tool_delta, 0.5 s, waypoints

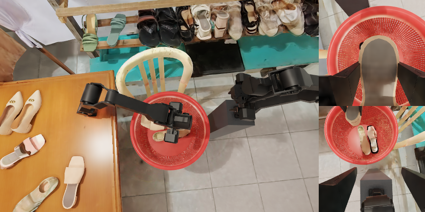R 296 719 222, -41 91 2, 4 0 100, 71. L 78 862 150, 36 93 4, -16 11 -98, 48. Camera 921, -1 96 27, 100 1 0

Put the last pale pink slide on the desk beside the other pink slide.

R501501502500498500501 L451679467478503548459
